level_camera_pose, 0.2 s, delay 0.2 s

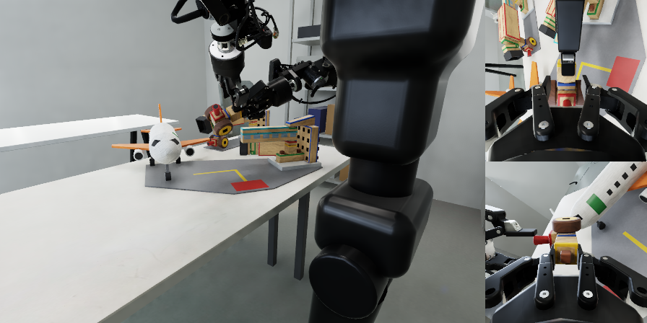R -16 89 756, -87 37 -34, 3 71 70, 32. L -29 54 716, 3 71 70, 50 59 -63, 46. Camera 296, 0 29 96, 100 0 0
R496522439413537466503571570032 L493514429503571570550559437046

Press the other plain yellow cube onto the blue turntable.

R496522439413537466503571570000 L493514431503571570550560437048
